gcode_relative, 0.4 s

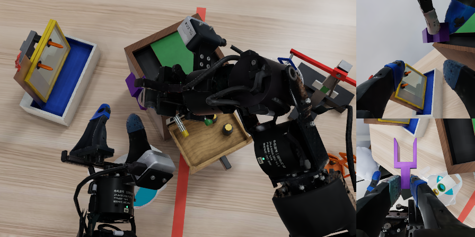R 329 59 230, 6 71 -70, 17 -70 -69, 10. L 308 98 215, 99 11 -5, 3 -67 -74, 46. Camera 132 -12 818, 28 4 -96, 13 -99 0

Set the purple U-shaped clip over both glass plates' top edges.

T1 G91 G1 X5.5 Y18.6 Z-5.0 A1.7 B3.0 C-2.4 S0.0
T2 G91 G1 X0.4 Y0.1 Z1.5 A0.3 B0.0 C-0.2 S46.2
